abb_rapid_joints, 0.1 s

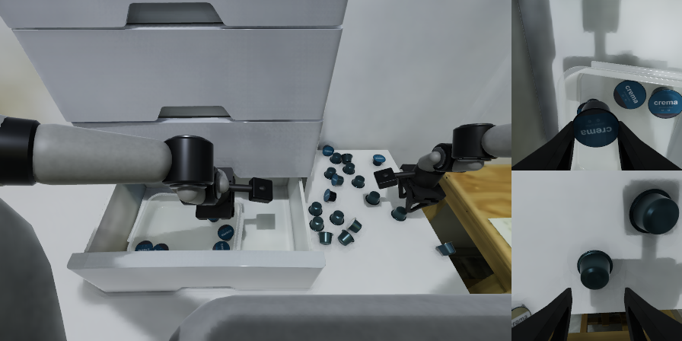R joints -73 50 -98 -74 16 12 -46, 463 -337 56, 0 -1 -100, 100 -5 0, 43. L joints -70 58 -92 -128 17 54 -19, 397 131 132, 31 -6 -95, -95 0 -31, 36. Torso joints 580. Base. Camera 64 61 589, 70 0 -72, 0 -100 0
T_ROB_R: MoveAbsJ [-72.6,50.0,-98.2,-74.0,16.0,12.1,-45.5], vmax, fine, tool0;
T_ROB_R: g_MoveTo 43.2;
T_ROB_L: MoveAbsJ [-70.5,57.6,-91.6,-128.3,17.3,54.0,-19.1], vmax, fine, tool0;
T_ROB_L: g_MoveTo 35.7;
Set_torso [579.8];
Set_base [0.0,0.0,0.0];

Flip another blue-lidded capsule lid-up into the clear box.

T_ROB_R: MoveAbsJ [-72.5,50.0,-98.2,-74.0,16.0,12.1,-45.5], vmax, fine, tool0;
T_ROB_R: g_MoveTo 44.8;
T_ROB_L: MoveAbsJ [-69.9,57.6,-91.1,-128.1,17.4,54.0,-18.6], vmax, fine, tool0;
T_ROB_L: g_MoveTo 32.8;
